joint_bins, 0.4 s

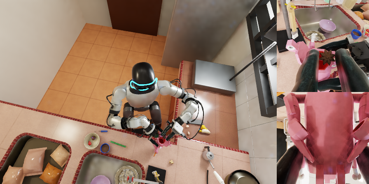R joints -57 -25 45 -23 -88 -48 53, 294 79 247, 61 61 -50, -69 72 3, 62. L joints -31 61 11 -25 -90 68 -11, 286 99 316, 54 -74 -40, -74 -65 19, 21. Camera 371 -66 1127, -43 5 -90, 12 99 0

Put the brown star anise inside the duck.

128 128 128 128 128 128 128 71 124 121 117 129 139 123 127 67
